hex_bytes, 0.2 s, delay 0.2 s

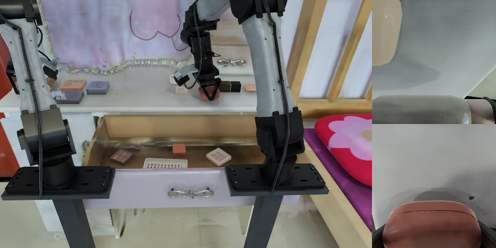R 82 387 790, 18 98 3, -23 2 97, 69. L -519 368 771, -29 94 -17, 37 -5 -93, 86. Camera 413, 1 55 84, 100 -3 0

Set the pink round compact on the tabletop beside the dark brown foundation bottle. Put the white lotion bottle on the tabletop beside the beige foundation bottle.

80A8038208008008007918147F583D7F980180C3CB
